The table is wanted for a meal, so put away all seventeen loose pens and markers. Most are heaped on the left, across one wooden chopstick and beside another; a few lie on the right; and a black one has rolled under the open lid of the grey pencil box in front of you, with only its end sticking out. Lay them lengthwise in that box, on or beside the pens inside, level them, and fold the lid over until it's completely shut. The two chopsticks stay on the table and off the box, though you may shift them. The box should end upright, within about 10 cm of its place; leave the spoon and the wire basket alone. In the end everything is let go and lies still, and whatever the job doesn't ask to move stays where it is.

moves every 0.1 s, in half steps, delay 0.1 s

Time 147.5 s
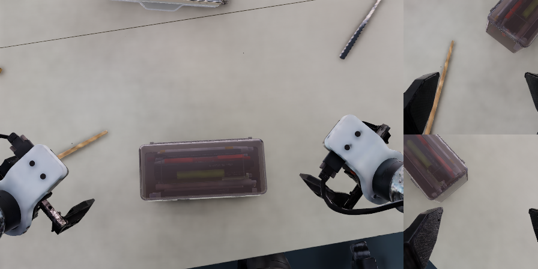C578 R538684283452576543564496577081e580644226 L455685275547576545568502426082e418641216

hold
hold
hold
hold
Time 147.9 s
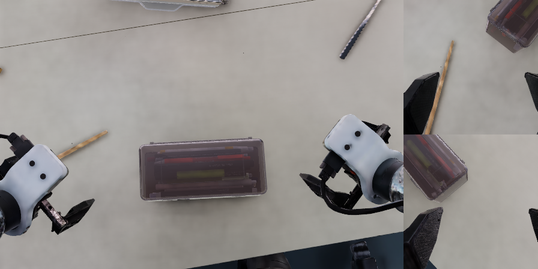C578 R538684283452576543564496577081e580644226 L455685275547576545568502426082e418641216

done
